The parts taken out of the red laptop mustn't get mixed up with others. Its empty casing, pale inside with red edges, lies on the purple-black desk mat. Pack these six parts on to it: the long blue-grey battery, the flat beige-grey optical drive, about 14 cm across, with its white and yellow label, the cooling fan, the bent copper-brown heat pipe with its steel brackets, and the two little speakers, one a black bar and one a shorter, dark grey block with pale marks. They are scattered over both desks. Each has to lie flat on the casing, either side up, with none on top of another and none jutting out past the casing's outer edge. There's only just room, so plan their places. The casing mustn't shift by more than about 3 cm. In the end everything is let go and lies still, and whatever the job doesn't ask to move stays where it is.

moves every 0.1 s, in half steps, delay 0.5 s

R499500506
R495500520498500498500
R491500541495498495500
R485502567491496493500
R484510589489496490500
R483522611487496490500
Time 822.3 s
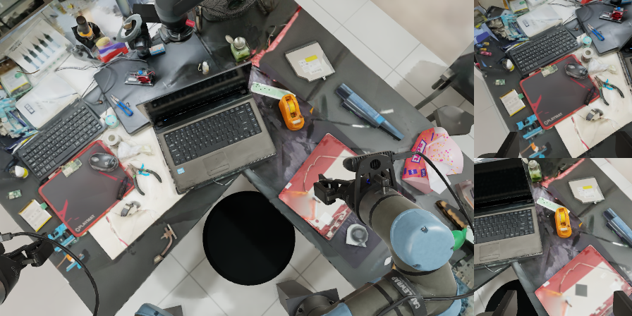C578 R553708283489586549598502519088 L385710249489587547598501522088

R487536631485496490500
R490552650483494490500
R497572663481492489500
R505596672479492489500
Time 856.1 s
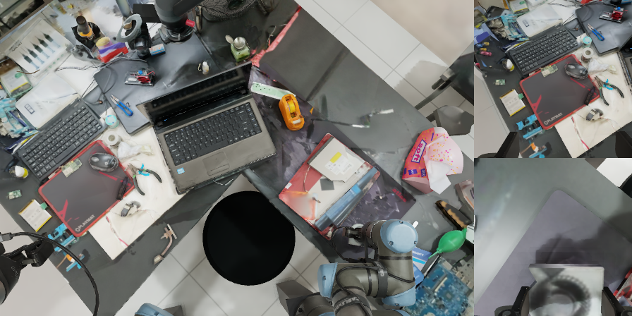C578 R592805250500600500402500517067 L385710249489587547598501522087

R444506557
R484502514
R500502500
hold
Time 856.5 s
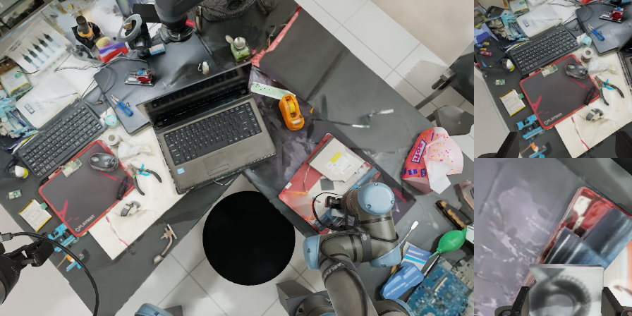C578 R576803276500600500402500518067 L385710249489587547598501522087

hold
hold
hold
R500508498
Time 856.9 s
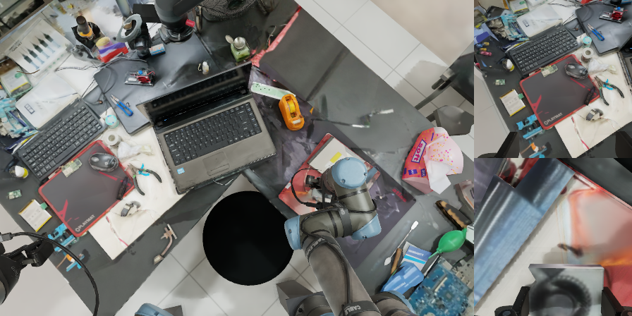C578 R565803287500600500402500518067 L385710249489587547598501522087

R500512500
R500516500
R500514500
R500514498
R500512500
R500512500
R500510500
R500510498
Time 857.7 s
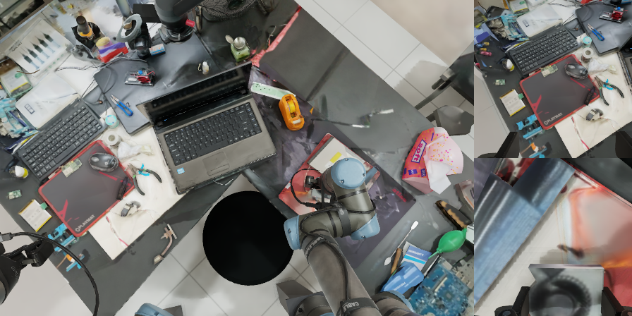C578 R565805287500600500402500518067 L385710249489587547598501522087

R500508500
R498508500500498500490
R498506500
R498506500
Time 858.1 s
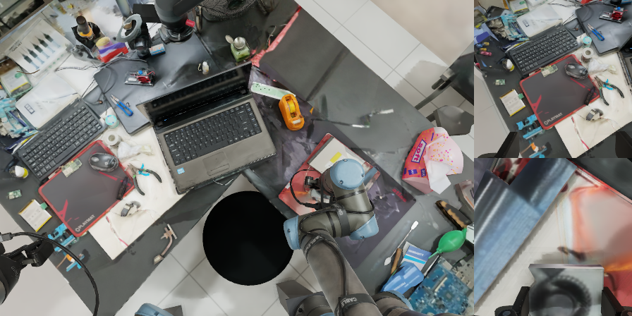C578 R565807287500600500402500518067 L385710249489587547598501522087

R500506500
R500506500
R500506500
R500506500
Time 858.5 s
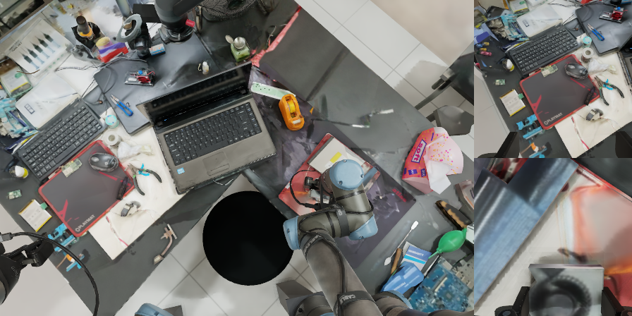C578 R565809287500600500402500518067 L385710249489587547598501522087

R500506500
R500506498
R500506498
R500506500
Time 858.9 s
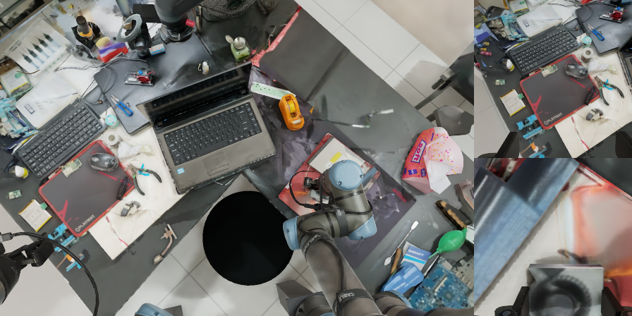C578 R565810287500600500402500517066 L385710249489587547598501522087

hold
hold
hold
hold
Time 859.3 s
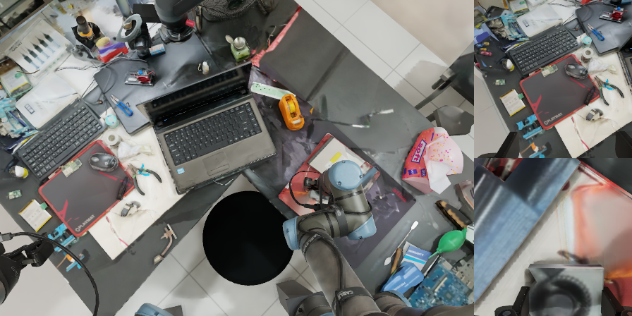C578 R565811287500600500402500517066 L385710249489587547598501522087

hold
R500500500498498500514
R500500500498498500509
R500500500500500500509
R500500500500502500506
R500488500
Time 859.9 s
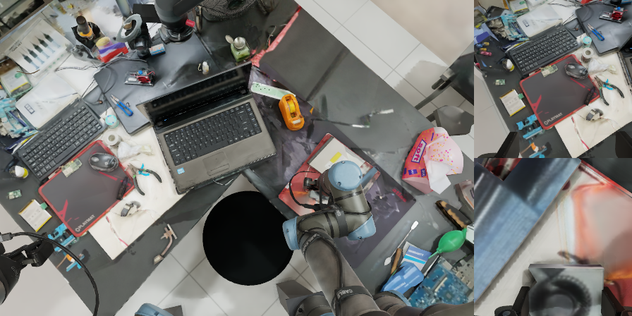C578 R565811287500600501402500517067 L385710249489587547598501522087

R500474500
R500464502
R500464502
R500466502
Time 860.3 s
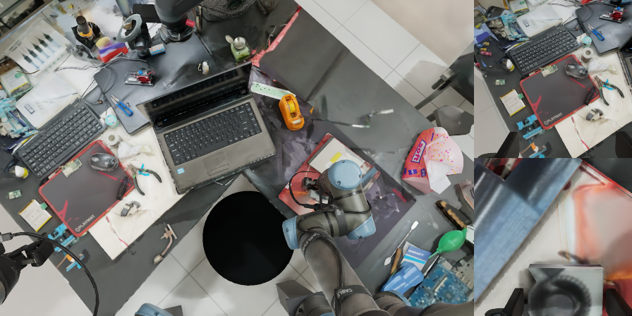C578 R565811287500600500401500517076 L385710249489587547598501522087

R500468500
R500480500
R500490502
R498498502
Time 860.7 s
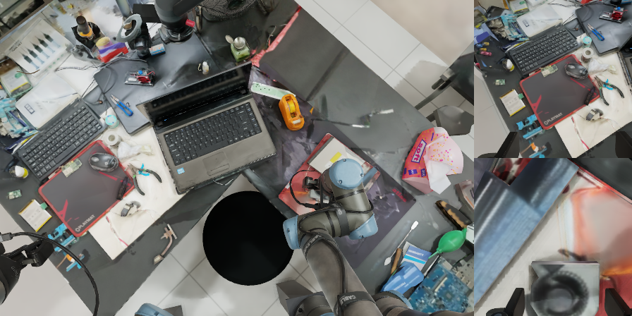C578 R565807287501600499402501517076 L385710249489587547598501522087

hold
hold
hold
hold
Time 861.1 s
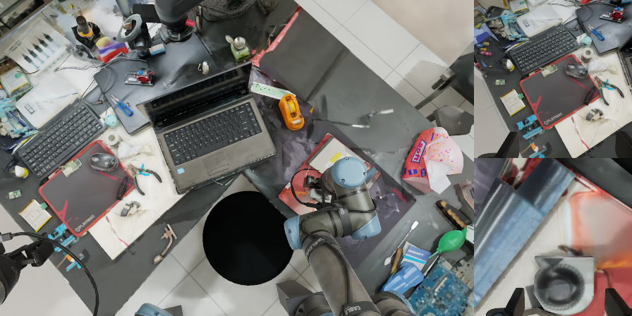C578 R565803287501600500402501517076 L385710249489587547598501522087

R510494501500502500500
R540474503500510500500
R585446501500524500500
R626416494502538500500
R658394477502548500500
R680376451502554500500
R688362420500558500500
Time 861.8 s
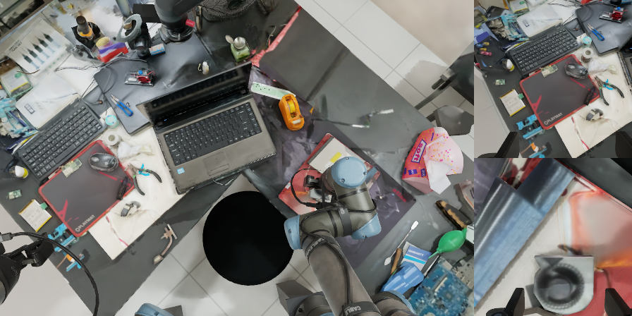C578 R566802287501600499402501518076 L385710249489587547598501522087

R680358391500558500500
R661358368500558500500
R634370358502552500500
R601386364502546500500
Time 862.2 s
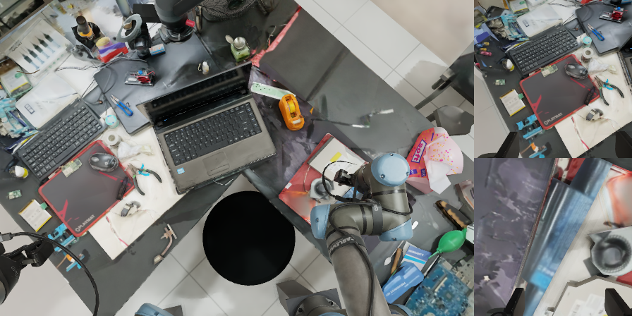C578 R589787284500600500409500541076 L385710249489587547598501522087

R567414388500534500500
R536444426500522500500
R515476466500510500500
R505492491
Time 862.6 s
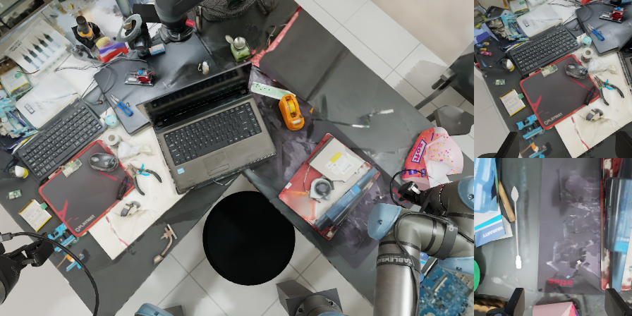C578 R620762264500600499429501570076 L385710249489587547598501522087

hold
hold
hold
hold
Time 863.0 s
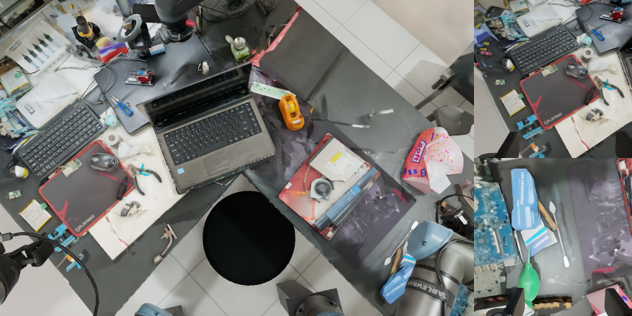C578 R632748246500600500444500583076 L385710249489587547598501522087

L497508508498502500500
L486532526492506497500
L477570553484514496500
L475614583479520493500
L486652605473526494500
L504688620466530496500
L530716623462536497500
L557734615464536499500
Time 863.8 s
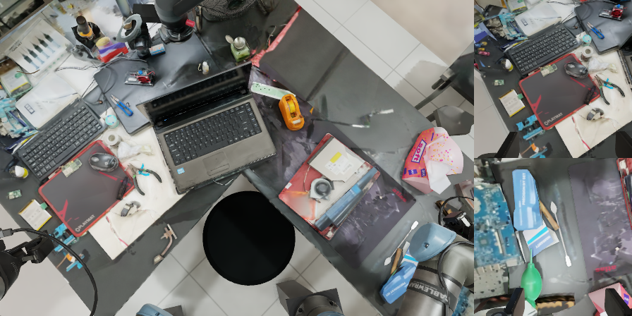C578 R632747245500600500445500584076 L384713252491589545598500519087

L580740595465536503500
L592728569467534506500
L591702544471530506500
L578658522477524505500
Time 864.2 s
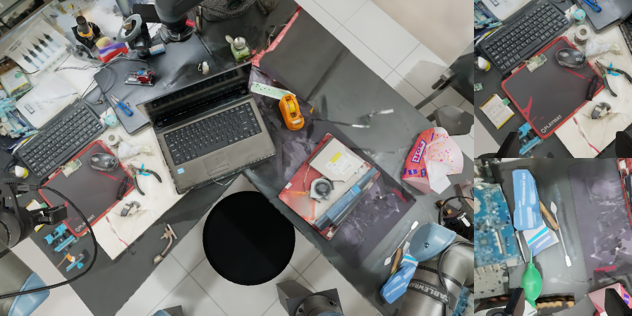C578 R632747245500600500445500584076 L382741271500596530600499503087

L551602509487514504500
L524546501494506503500
L506512501
hold
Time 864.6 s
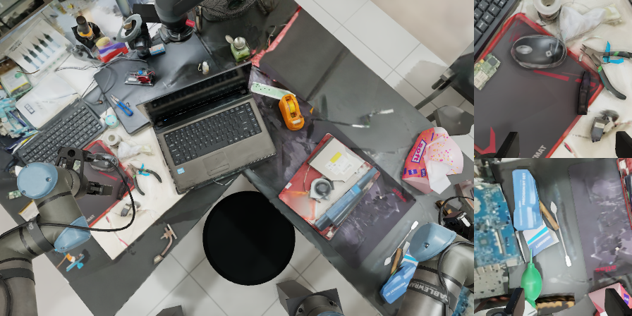C578 R632747245500600500445500584076 L396782287502600508598499481087

hold
hold
hold
L500510500500500500460
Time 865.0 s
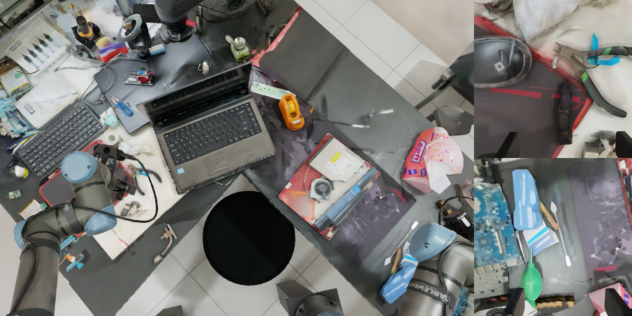C578 R632747245500600500445500584076 L405799289500600500596500472087

L500518500500502500460
L500522500500502500460
L502520498500502500460
L502518498500500500469
L502518498500500500477
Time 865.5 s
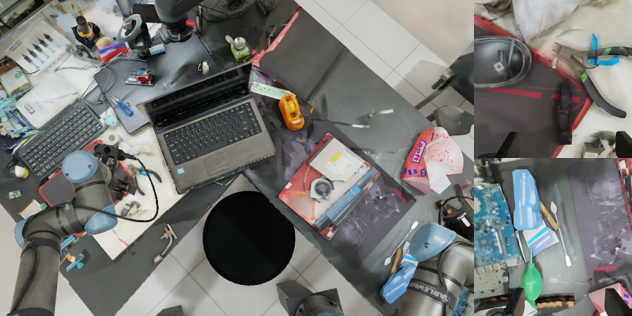C578 R632747245500600500445500584076 L405799289500600500596500473087

L500516500500500500490
L502516500
L502514500
L502512498
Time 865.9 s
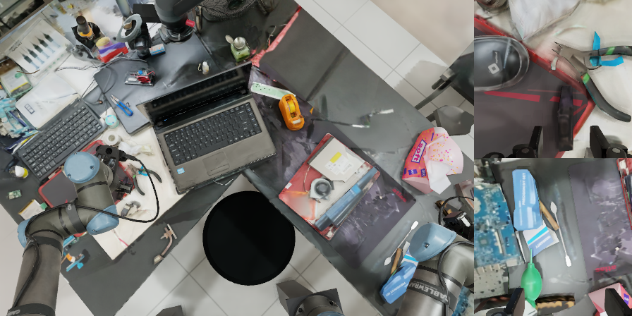C578 R632747245500600500445500584076 L405803289500600500596500472041

L500510498
L500508500
L500508500
L500508500
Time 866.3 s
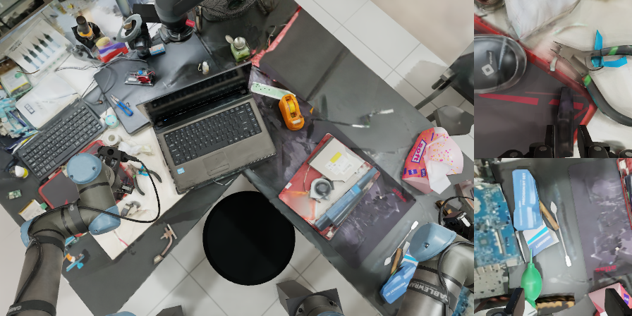C578 R632747245500600500445500584076 L405805289500600500596500472024

L500508500
L500508498
L500506498
L500506500
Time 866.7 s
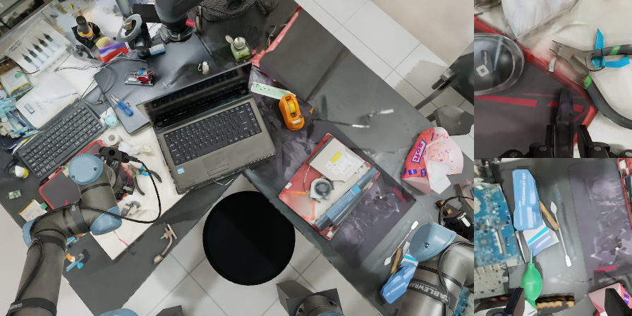C578 R632747245500600500445500584076 L405807289500600500596500472024

L500506500
L500508500
L500506500
L500508500
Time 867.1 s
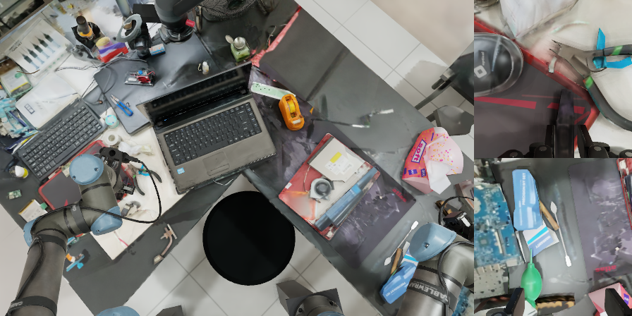C578 R632747245500600500445500584076 L405808289500600500596500472024

L500506498
L500508498
L500506498
hold
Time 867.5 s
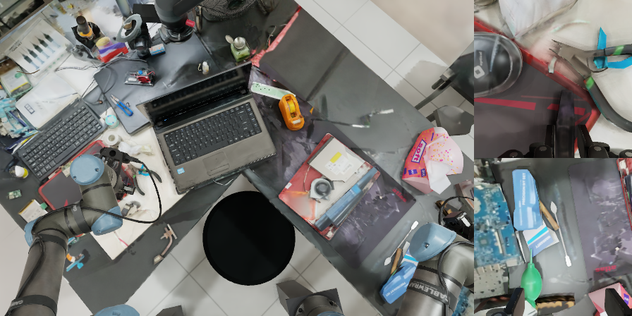C578 R632747245500600500445500584076 L405809289500600500596500472024

hold
hold
hold
L500500500500500500476
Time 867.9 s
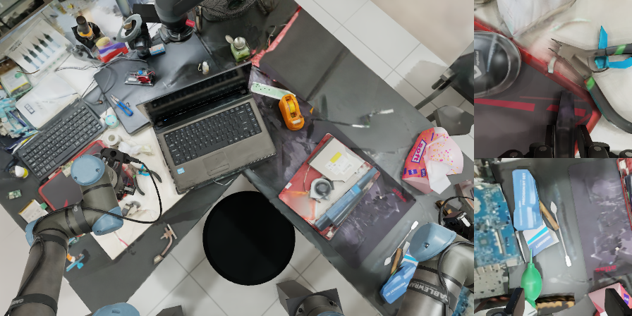C578 R632747245500600500445500584076 L405810289500600500596500472024

L500500500500500500476
L500500500500500500476
L500500500500500500483
L500500500500500500483
L500500500500500500483
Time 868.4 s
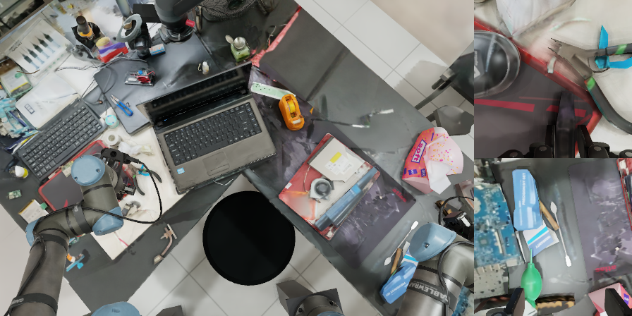C578 R632747245500600500445500584076 L405810289500600500596500472024

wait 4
L500488500
L500476500
L500464500
L500462502
L500462502
L498462502
L498462502
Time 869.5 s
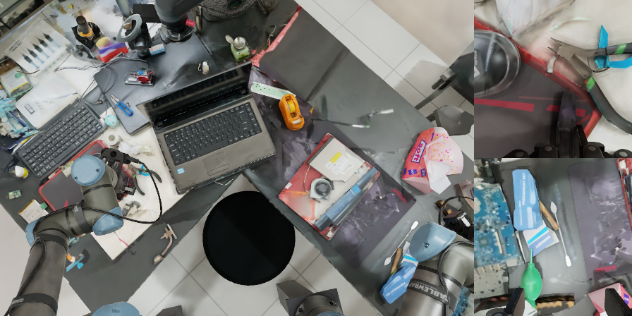C578 R632747245500600500445500584076 L405810289500600499596500472017

L500462502
L500474502
L500486502
L500496502
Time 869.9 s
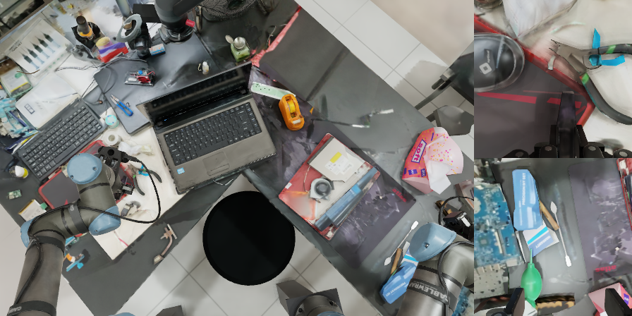C578 R632747245500600500445500584076 L405804289500600499596500472017

L500496502
L500496502
hold
hold
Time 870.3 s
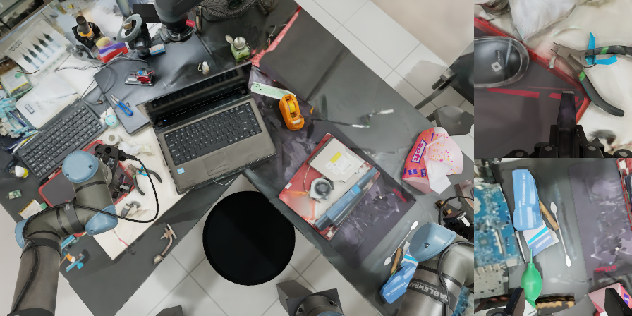C578 R632747245500600500445500584076 L405799289500600499596500472017

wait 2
L511500506500504500490
L543498524500512500490
L591498546500526500490
L643502563500538500490
L693504568498548500490
L740506564498556500490
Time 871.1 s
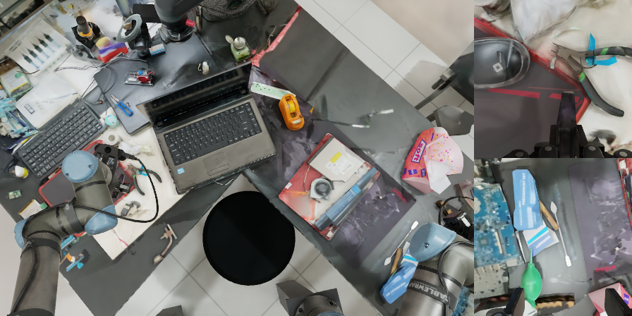C578 R632747245500600500445500584076 L405798289500600500596500472017

L776508549498562500490
L802510522500566500490
L699510504500542500490
L704512483500542500490
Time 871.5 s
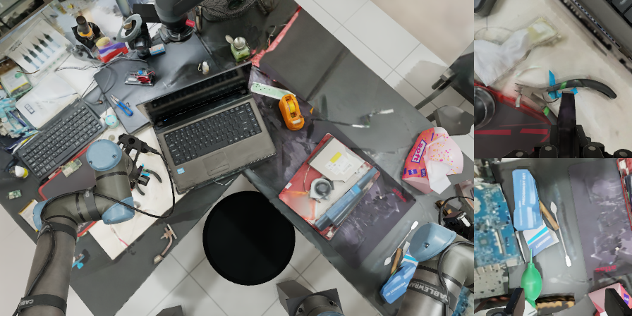C578 R632747245500600500445500584076 L423798298500600500590500456017

L725514461498546500490
L704512465498542500490
L686514448498538500490
L683516431500538500490
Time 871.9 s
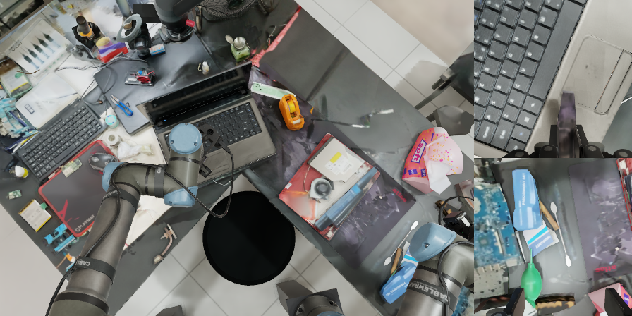C578 R632747245500600500445500584076 L471798305500600500567500426017

L728518405500548500490
L671516416500536500490
L604512445498522502490
L544510474498510502490
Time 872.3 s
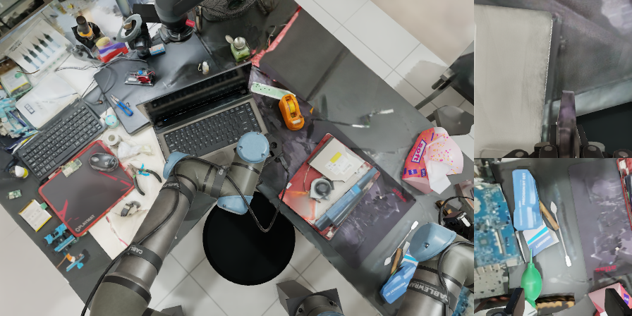C578 R632747245500600500445500584076 L507799300500600500547500412017

L509508493
L498506498
L498506500
L498506500
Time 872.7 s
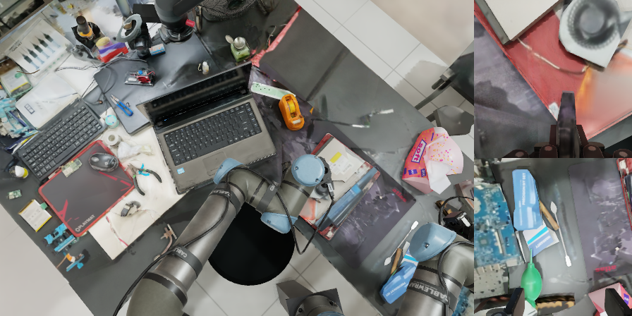C578 R632747245500600500445500584076 L540801286500600500524500403017

L498504500
hold
hold
hold
L502508500
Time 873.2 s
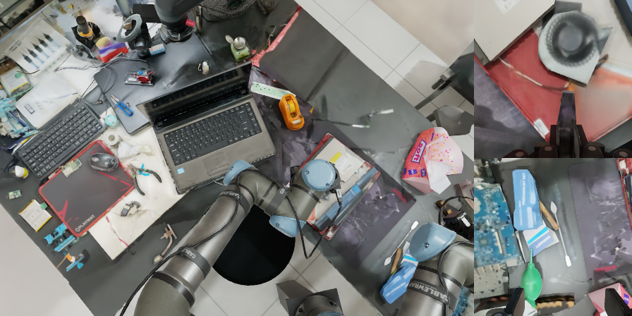C578 R632747245500600500445500584076 L544802284500600500521500402017

L502512500
L502516498
L502512498
L504512499
L504510499
L504508499
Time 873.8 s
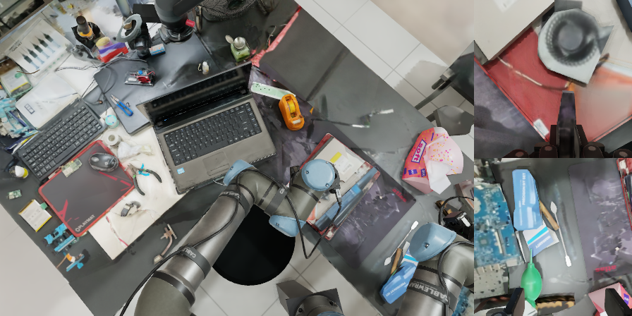C578 R632747245500600500445500584076 L544803284500600499521500402017

L502506498
L502508498
L500508500
L502506500
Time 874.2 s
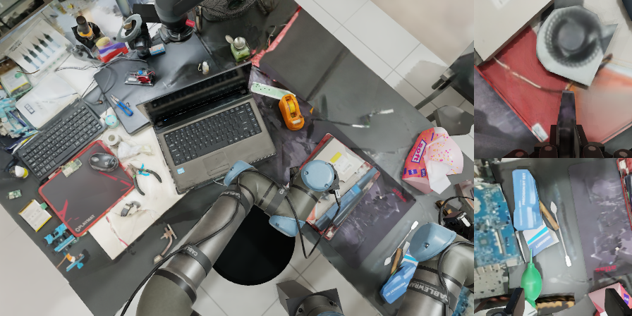C578 R632747245500600500445500584076 L544805284499600499521499402017

L500506500
L502506500
L502506500
L500504500
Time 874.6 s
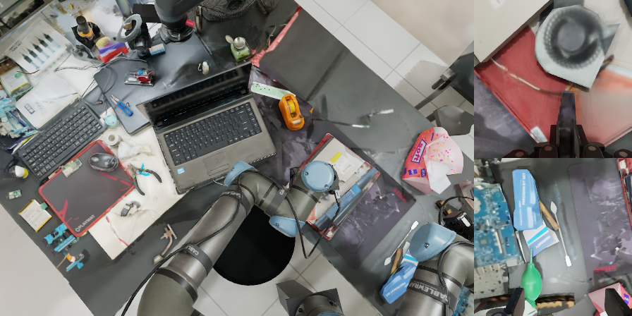C578 R632747245500600500445500584076 L544807284499600499521500402017

L502504500
L500504498
L502504500
L500504500
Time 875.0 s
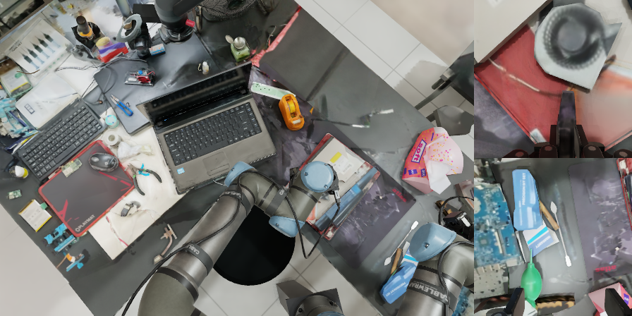C578 R632747245500600500445500584076 L544808284499600499521500402017

L502504500
L502504500
hold
hold
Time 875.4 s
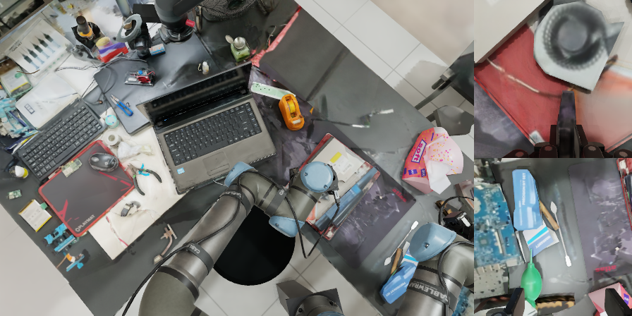C578 R632747245500600500445500584076 L544809284499600499521500402017

hold
hold
L500500500500500498514
L500500500500500498509
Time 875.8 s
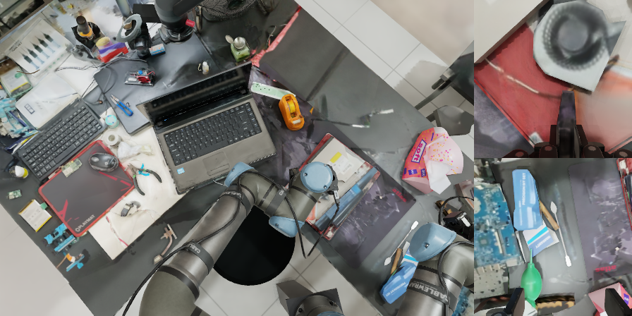C578 R632747245500600500445500584076 L544809284499600499521500402017

L500498500500500500509
L500494502
L500482500
L502474498
L502464500
